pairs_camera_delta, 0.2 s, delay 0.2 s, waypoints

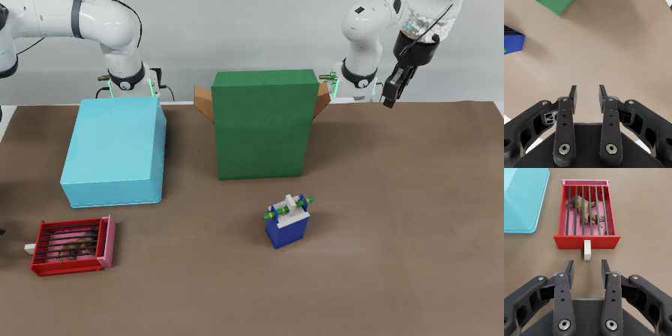R -589 165 860, 70 38 60, 9 79 -61, 41. L 311 -155 827, -2 59 81, 62 -63 47, 34. Camera 889, 2 -59 -81

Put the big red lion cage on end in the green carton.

R: position x=+15 y=+17 z=+24 rotation rx=+2.1 ry=+0.7 rz=-2.4 grip=-1 | L: position x=+0 y=+0 z=+0 rotation rx=+0.0 ry=+0.0 rz=+0.4 grip=+1
